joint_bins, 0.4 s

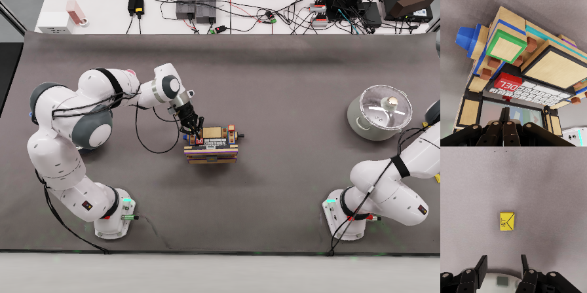R joints -44 59 -21 -55 25 82 22, 415 -1021 92, -13 49 -86, -99 -12 8, 47. L joints -38 19 4 -125 -46 113 -35, 293 142 110, -61 -38 -70, 53 -84 -1, 0. Camera -154 26 1214, 34 1 -94, 1 -100 -1

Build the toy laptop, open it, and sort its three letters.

120 135 131 131 135 132 124 134 128 128 128 128 128 128 128 0
